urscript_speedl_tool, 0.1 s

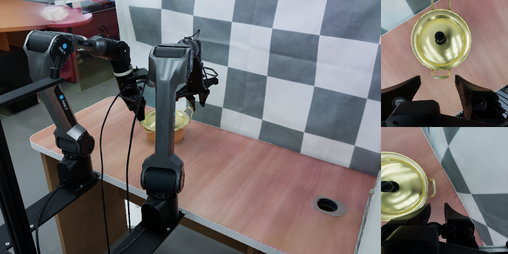R 26 541 1145, 10 96 27, 87 -21 44, 31. L -176 547 1097, 20 98 10, 46 0 -89, 78. Camera 666, 0 48 88, 100 -1 0

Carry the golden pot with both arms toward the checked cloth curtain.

speedl(in_tool([0.049, 0.002, 0.014, 0.00, 0.00, 0.00]), a=5) # right
rq_move(166) # right
speedl(in_tool([-0.005, -0.005, 0.002, 0.00, 0.00, 0.00]), a=5) # left
rq_move(34) # left
